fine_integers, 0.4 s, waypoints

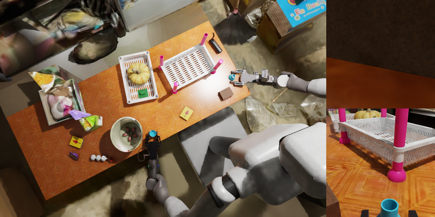R 361 -174 13, 57 81 -14, 82 -57 0, 49. L 283 374 30, 90 -44 -1, 44 90 0, 34. Camera 280 312 1258, 8 -4 -100, -46 -89 0
36121,-17399,1253,-17728,-9288,-15416,4879,28298,37443,2958,3577,15470,-3606,3390

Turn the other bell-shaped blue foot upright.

36126,-17396,1254,-17729,-9288,-15413,4958,28354,37508,3058,3561,15464,-3537,0
